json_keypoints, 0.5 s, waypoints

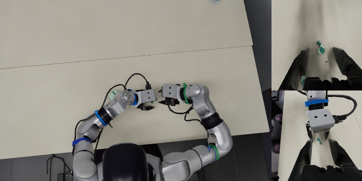R 261 -146 109, 9 70 -71, 99 -15 -2, 35. L 266 -115 14, -2 -70 -71, -100 2 2, 53. Camera 91 -23 1089, 21 -3 -98, -11 -99 0
{"right": {"points": [250.3, -230.0, 193.3, 234.2, -141.6, 109.1, 288.7, -149.8, 108.2]}, "left": {"points": [269.0, -31.2, 99.7, 229.7, -114.9, 14.9, 302.7, -116.0, 13.7]}}

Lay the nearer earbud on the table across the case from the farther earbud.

{"right": {"points": [250.4, -230.0, 193.4, 233.8, -141.5, 109.2, 289.2, -149.7, 108.3]}, "left": {"points": [268.8, -31.5, 98.9, 249.7, -115.4, 13.7, 282.1, -115.9, 13.1]}}
